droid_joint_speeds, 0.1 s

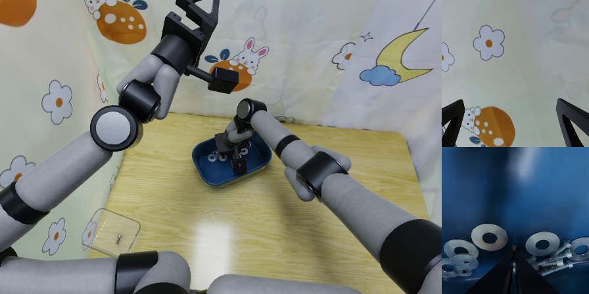R joints -45 -21 -34 -34 -120 -64 -34, 505 89 18, 12 6 -99, -31 95 2, 3. L joints 45 103 103 -141 9 17 -20, 454 143 547, 92 -39 8, 23 34 -91, 89. Camera 9 79 830, 53 4 -84, 8 -100 0

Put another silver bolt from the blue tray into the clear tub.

[-0.43, 0.90, -1.01, -1.24, 2.62, 0.08, -1.41, 1.00, 0.00, 0.00, 0.00, 0.00, 0.00, 0.00, 0.00, 0.01]
